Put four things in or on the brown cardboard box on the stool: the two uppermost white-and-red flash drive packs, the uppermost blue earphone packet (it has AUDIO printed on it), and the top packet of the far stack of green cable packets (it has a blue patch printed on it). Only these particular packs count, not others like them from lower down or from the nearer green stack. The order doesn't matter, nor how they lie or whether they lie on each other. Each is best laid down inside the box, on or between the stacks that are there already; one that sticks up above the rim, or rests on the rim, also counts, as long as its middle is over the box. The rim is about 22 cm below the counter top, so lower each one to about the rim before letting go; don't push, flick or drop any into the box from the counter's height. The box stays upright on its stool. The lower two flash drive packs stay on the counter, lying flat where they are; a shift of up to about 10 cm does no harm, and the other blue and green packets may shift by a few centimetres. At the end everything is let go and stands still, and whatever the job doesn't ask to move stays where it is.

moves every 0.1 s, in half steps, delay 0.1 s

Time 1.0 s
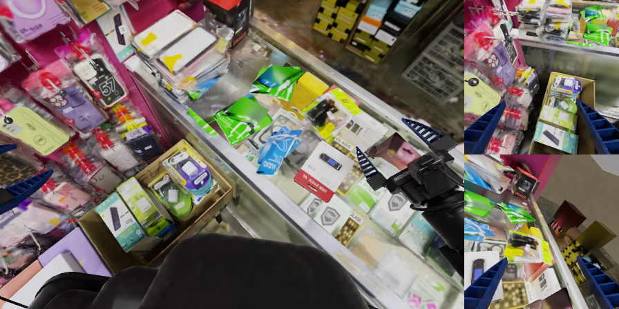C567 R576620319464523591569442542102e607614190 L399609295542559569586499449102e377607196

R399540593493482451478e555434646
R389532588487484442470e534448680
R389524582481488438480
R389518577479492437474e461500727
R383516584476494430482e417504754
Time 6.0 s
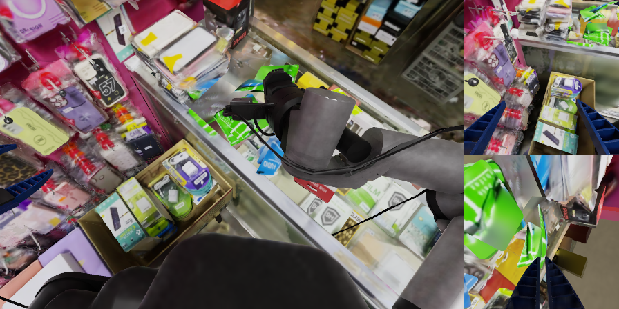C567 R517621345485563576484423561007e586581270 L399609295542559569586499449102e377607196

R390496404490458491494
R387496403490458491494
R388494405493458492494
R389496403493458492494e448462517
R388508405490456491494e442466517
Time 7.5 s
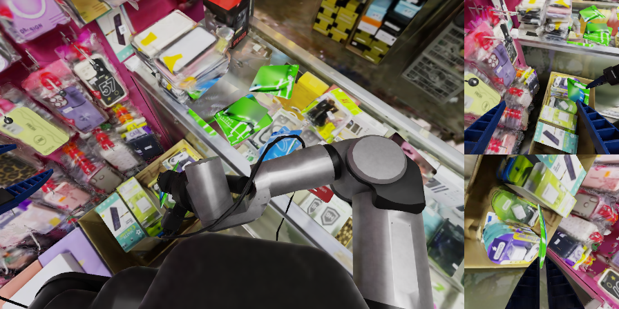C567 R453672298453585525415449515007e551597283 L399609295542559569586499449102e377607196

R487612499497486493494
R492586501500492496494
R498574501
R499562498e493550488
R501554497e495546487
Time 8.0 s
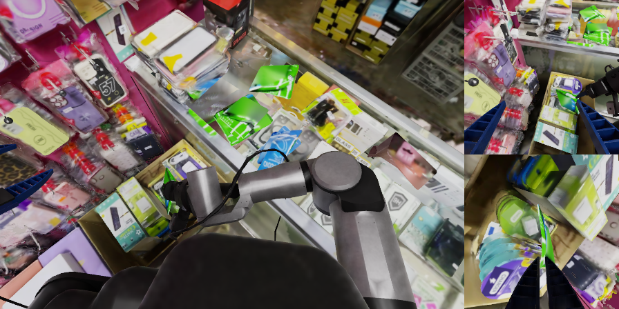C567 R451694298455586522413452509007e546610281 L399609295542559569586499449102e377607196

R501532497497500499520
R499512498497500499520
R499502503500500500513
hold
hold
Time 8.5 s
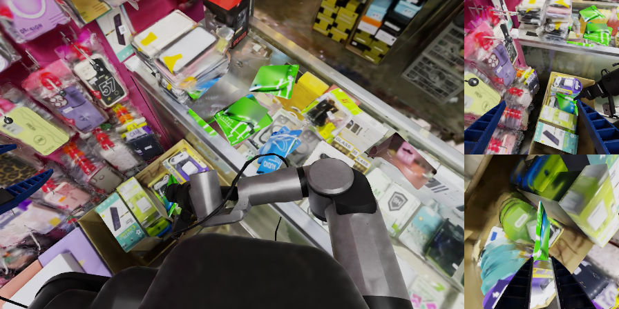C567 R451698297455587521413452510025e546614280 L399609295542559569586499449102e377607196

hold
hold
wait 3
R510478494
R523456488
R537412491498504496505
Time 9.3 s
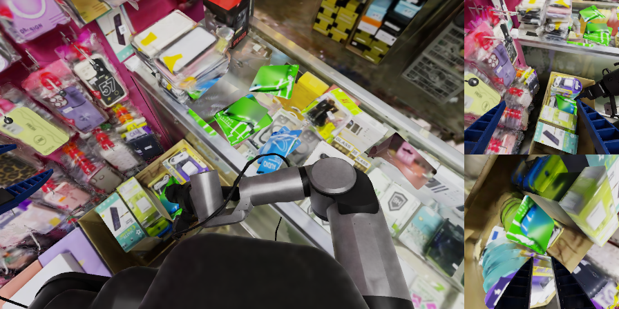C567 R452695297455587521413453510025e547612280 L399609295542559569586499449102e377607196

R546380496497508493505
R539356517497510488513
R537352528498514484511e501414508
R537348537500516483516e492412501
R540352534495518483511
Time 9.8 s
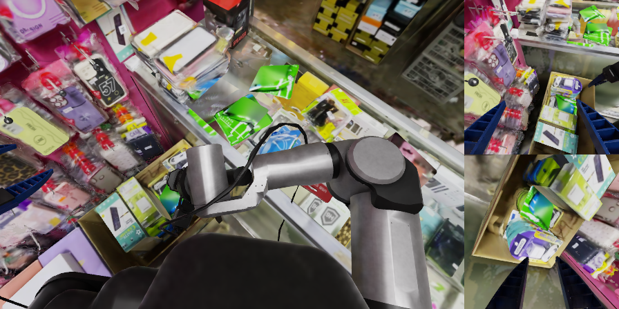C567 R464665298468593519409464521042e552593283 L399609295542559569586499449102e377607196

R560362541497520482517
R579372541497520482512
R609404540494520481506e538420476
R625428538494520481500e552416468
R645462538496520480500
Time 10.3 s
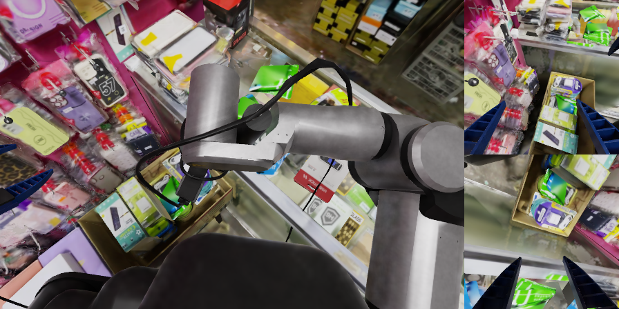C567 R485637305488598516409483538060e556573279 L399609295542559569586499449102e377607196

R648482535497520482500
R647498527495518483500
R642498525496514484500
R607500515497512488500
R575500510496510491500e525478477
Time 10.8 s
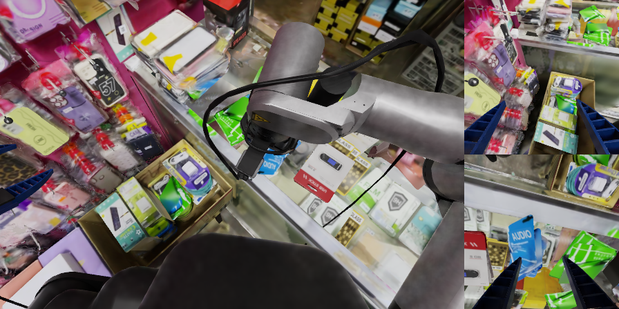C567 R520633313505599512414497551060e571563271 L399609295542559569586499449102e377607196

R534498504e507484486
R513496506
hold
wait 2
R501520497
R503540497
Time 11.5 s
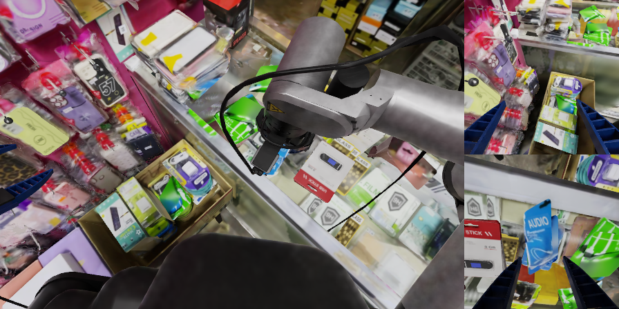C567 R526634314508599511415500553060e574561269 L399609295542559569586499449102e377607196

R508552493
R509552494
R507542495e504500498
R505530496e498494496
R504512498
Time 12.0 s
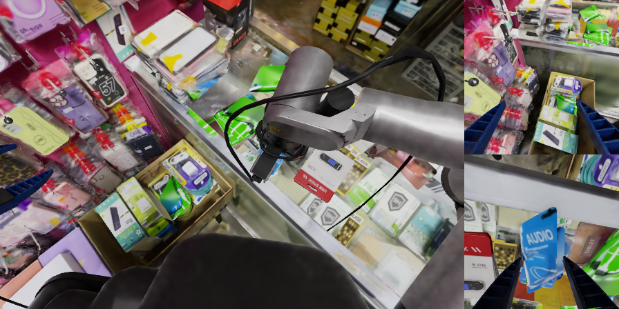C567 R527644313507599511415501553060e575563270 L399609295542559569586499449102e377607196

hold
R499500498502500499481
R499500498502500499481
R500500500500498500489
R501500502500500500495
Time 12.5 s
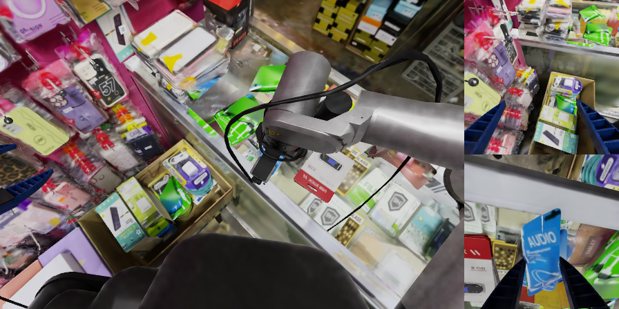C567 R528645313508599511415501553047e575562270 L399609295542559569586499449102e377607196

R500474500500500500495e498482490
R500448500500500500495e497474486
R500434506503500501505
R499436503
R499462503
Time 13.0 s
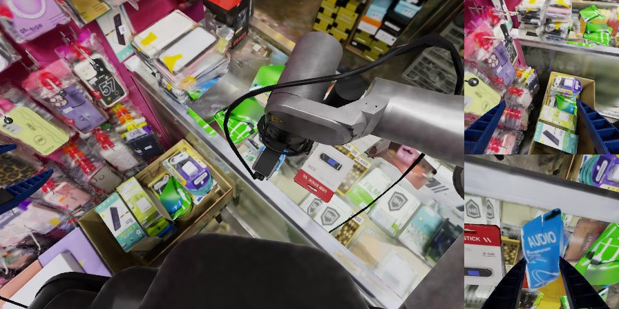C567 R528636313508599510415501553046e574559268 L399609295542559569586499449102e377607196

R497486503
hold
hold
R481498497499510503500
R465496493498520505500
R433496488495536509500
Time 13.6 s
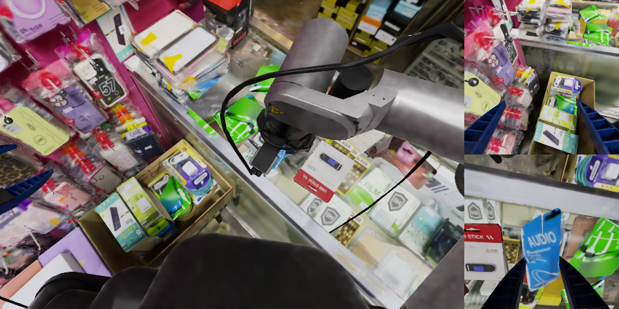C567 R526633313507599510419500558046e572557268 L399609295542559569586499449102e377607196

R410494485494550513500
R396494482495556515500
R394492483495558515500
R391494482493558516500e437512519
R391498482494558517500e441518520
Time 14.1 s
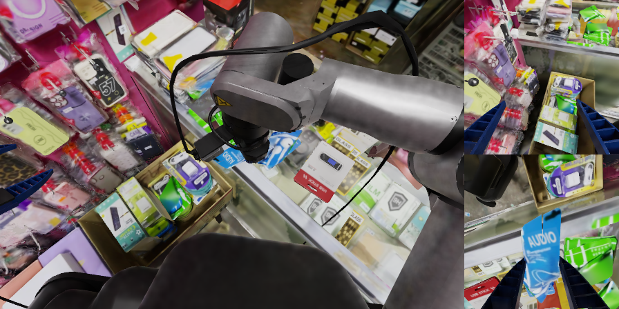C567 R502632308498600503457496590046e558557272 L399609295542559569586499449102e377607196

R388514479493558520500
R387526477493558520500
R388552479497556519500
R390572480499554520500e455546523
R407598477499542518500e466568529
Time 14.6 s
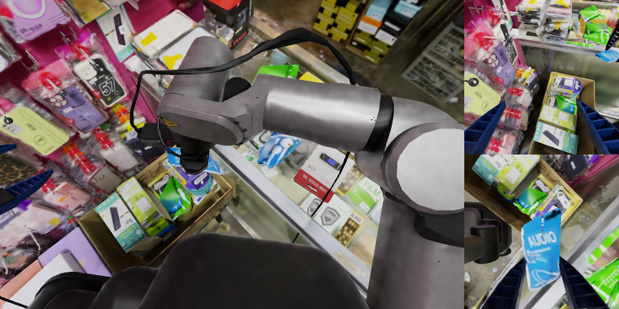C567 R473639305481598506514496599046e544561275 L399609295542559569586499449102e377607196

R413614471498532520500
R427626475502528516500
R440632479503522514500e464580517
R446634479503520512500e461596516
R441636472500522515500
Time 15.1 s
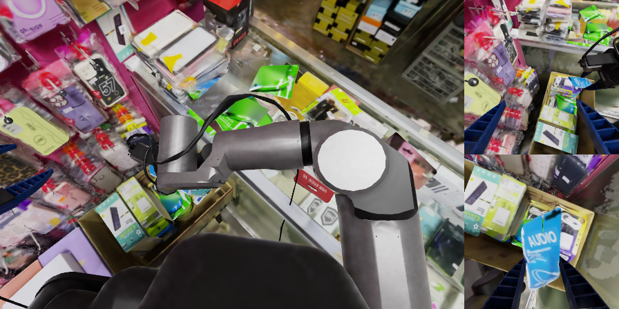C567 R452668302468593518544497590046e534578280 L399609295542559569586499449102e377607196

R450618477501516513500
R465604484503514507500
R480584493502510504500
R492572490e496582495
R500558500e509580496
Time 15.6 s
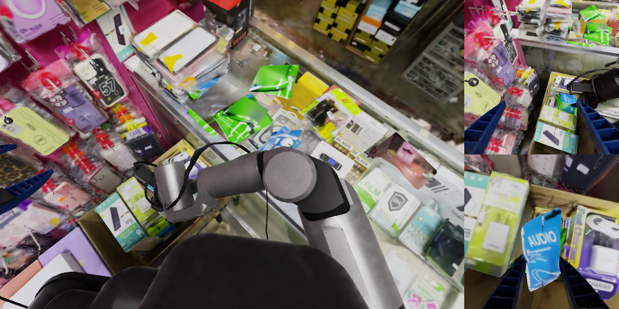C567 R442693299463590525554499584046e525595280 L399609295542559569586499449102e377607196

R496554491494504502500
R497528493498500501519
R500510496500500500519
R499502498500500500511e508518499
Re508518499
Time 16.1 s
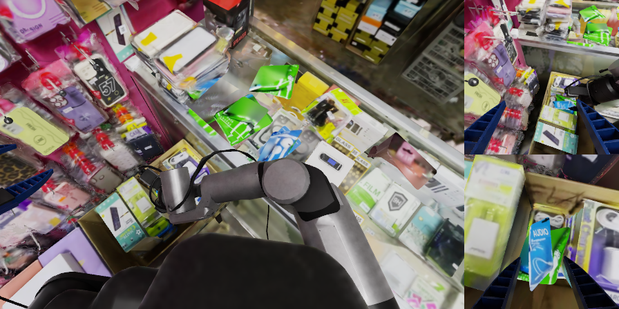C567 R442701299464590525555499583063e525606279 L399609295542559569586499449102e377607196

R498500494
hold
hold
hold
hold
hold
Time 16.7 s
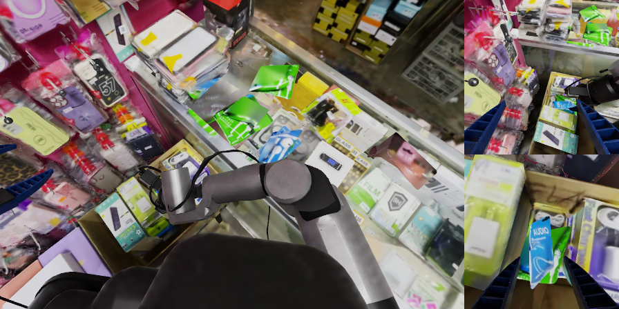C567 R442701299464590524556500583063e526607279 L399609295542559569586499449102e377607196

hold
hold
R509480494
R517458489
R531416492499500498500
R543386493498500496500e557456518
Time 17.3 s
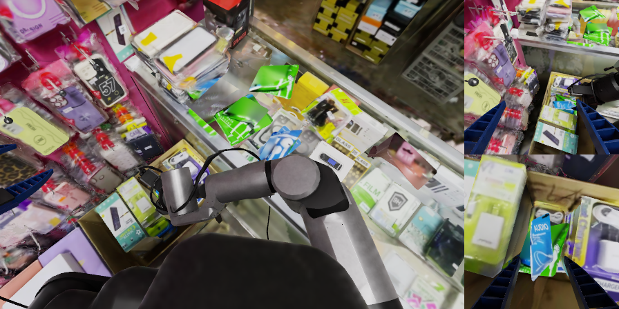C567 R445696297464590523556500583063e530604280 L399609295542559569586499449102e377607196

R548366511499502492492e554450515
R549366515494504490492
R548360528495506489489
R549360530497506486493
R560368530497504486489
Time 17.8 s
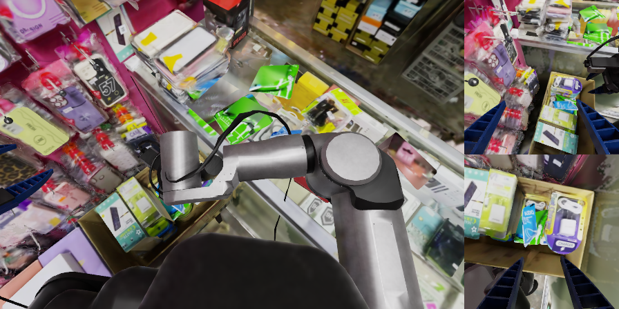C567 R459664299475595519558499582052e541588283 L399609295542559569586499449102e377607196

R570374530497506488492
R593392527495508487491
R607406524495506487495e560426478
R625432521495506489500e580438474
R638452520499506487500
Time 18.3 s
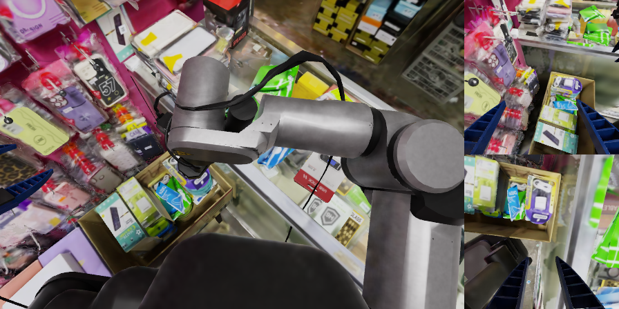C567 R482637304488598514560496580039e552571279 L399609295542559569586499449102e377607196

R644478509497506488500
R644490504496504491500
R648498503496504491500
R648500503496506491500
R647502501496504491500
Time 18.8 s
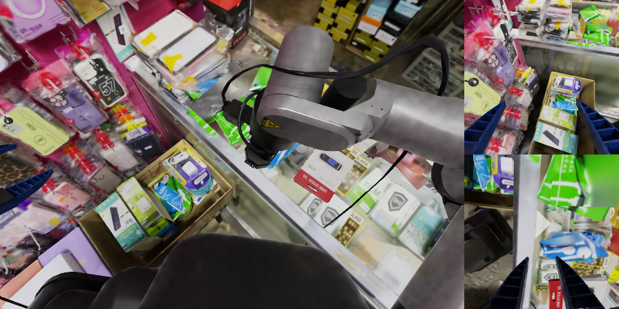C567 R519632306497599512562493578039e576563269 L399609295542559569586499449102e377607196

R648500503496504491500
R641500501496506491500
R632498500497506493500
R597498500498504494500
R568498503498506496500
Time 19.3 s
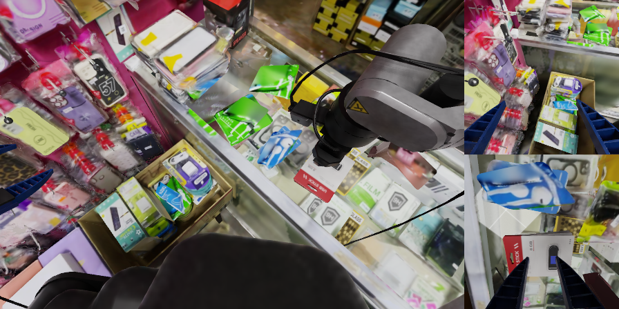C567 R554632306505600508563491577039e592561255 L399609295542559569586499449102e377607196

R531498502
R512498502
hold
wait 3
R503520501
R505540502
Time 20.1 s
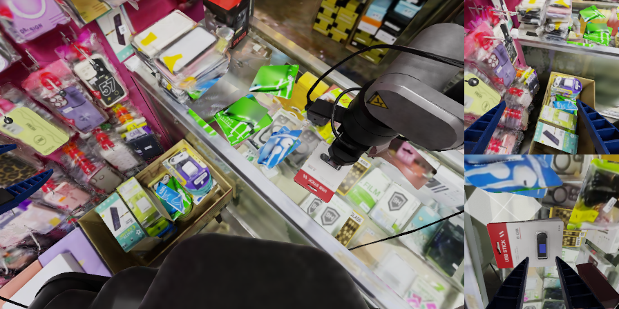C567 R560633307506599509564490576039e595561252 L399609295542559569586499449102e377607196

R510554498498498501500
R510554498
R507542497
R503530497
R501516497
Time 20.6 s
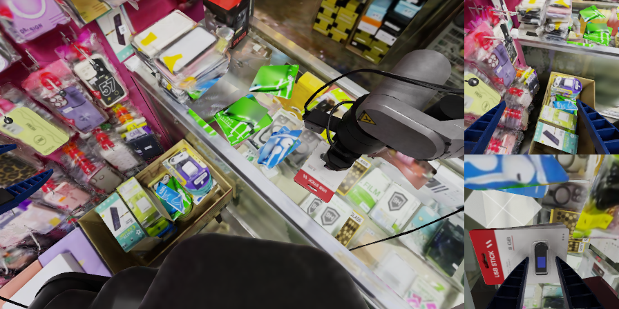C567 R562643307505600508563490577039e597563252 L399609295542559569586499449102e377607196

R501508497
R499506498500500500461
R499506498500500500461
R501504497498500501476e497492497
R500504496498500501482e495490498
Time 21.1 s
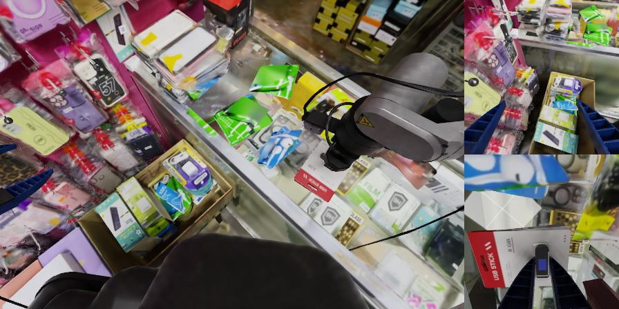C567 R562644307505600509563490577019e596563252 L399609295542559569586499449102e377607196

R502478495499502498482
R500452496499500498482
R496436506
R499436507
R498460505
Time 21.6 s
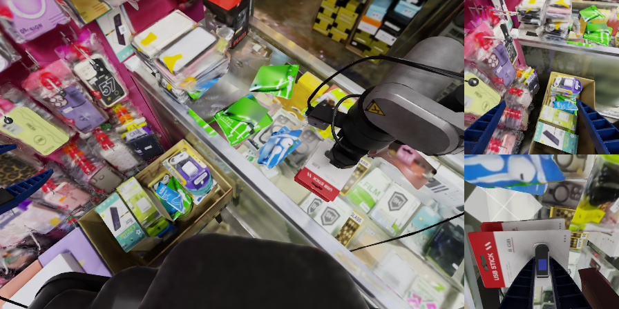C567 R562636306506600507563491577019e596560251 L399609295542559569586499449102e377607196

R498484505
R498496501
hold
hold
hold
hold
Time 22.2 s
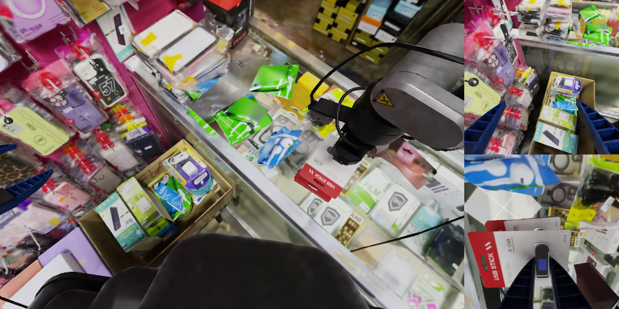C567 R562632307506600508563490577019e595559251 L399609295542559569586499449102e377607196

hold
hold
R477500501
R454500499500500504490
R412500497500496506490
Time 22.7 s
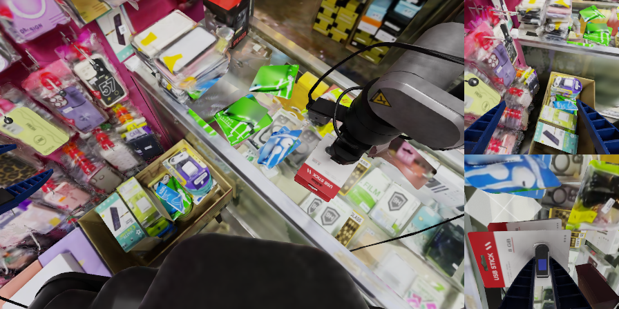C567 R559632307505600508564491577019e593559252 L399609295542559569586499449102e377607196

R384500495503496507490
R361500494504492509490
R359500493502492510490e441508556
R357500493501492508490e432514560
R354504492501494508490
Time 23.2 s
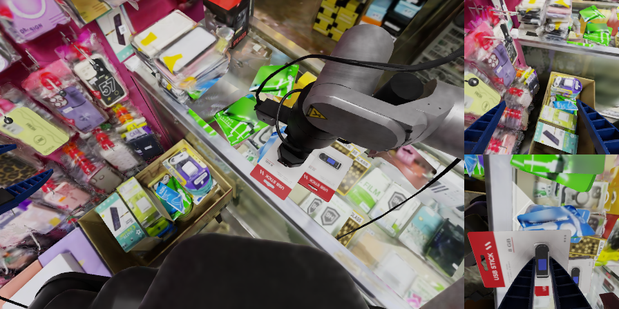C567 R528632306497599510562494578019e581557262 L399609295542559569586499449102e377607196

R355502494502494510490
R357500493502494510490
R358508495502496510490
R358518495503496512490e408532539
R365538497501498513490e416548538
